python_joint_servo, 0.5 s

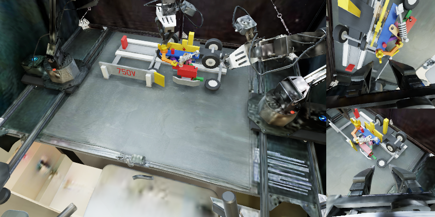R joints 23 -46 52 -45 70 80, 55 -243 210, 50 49 -71, 70 -71 1, 44. L joints 18 24 -27 1 93 -10, 142 24 200, 2 1 -100, -89 -45 -2, 44. Camera -563 -161 708, 57 15 -81, 25 -97 -1
right.servo_j([0.403, -0.797, 0.909, -0.782, 1.221, 1.402])
right.gripper.move(0.044)
left.servo_j([0.308, 0.424, -0.468, 0.017, 1.617, -0.183])
left.gripper.move(0.044)

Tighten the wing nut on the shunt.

left.servo_j([0.292, 0.414, -0.356, 0.053, 1.494, -0.210])
left.gripper.move(0.043)
